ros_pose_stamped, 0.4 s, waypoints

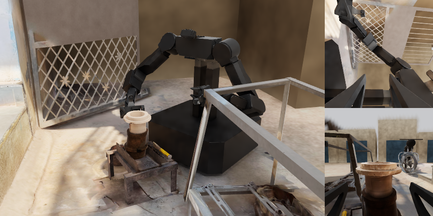R 529 -133 393, 53 77 37, 82 -57 0, 99. L 349 145 525, -1 -100 4, 7 4 100, 37. Base. Camera 1591 1044 989, -70 -63 -34, -67 74 0
right_pose: {position: {x: 0.5291, y: -0.1329, z: 0.3928}, orientation: {x: -0.499, y: -0.261, z: -0.731, w: 0.386}}
right_gripper: {position: 0.0990}
left_pose: {position: {x: 0.3488, y: 0.1455, z: 0.5255}, orientation: {x: 0.692, y: 0.024, z: -0.029, w: 0.721}}
left_gripper: {position: 0.0369}
base: {forward: 0.0000, left: 0.0000, turn_left: 0.000}

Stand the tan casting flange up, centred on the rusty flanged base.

right_pose: {position: {x: 0.5244, y: -0.1388, z: 0.3954}, orientation: {x: -0.499, y: -0.263, z: -0.730, w: 0.386}}
right_gripper: {position: 0.1000}
left_pose: {position: {x: 0.3489, y: 0.1455, z: 0.5256}, orientation: {x: 0.692, y: 0.023, z: -0.028, w: 0.721}}
left_gripper: {position: 0.0379}
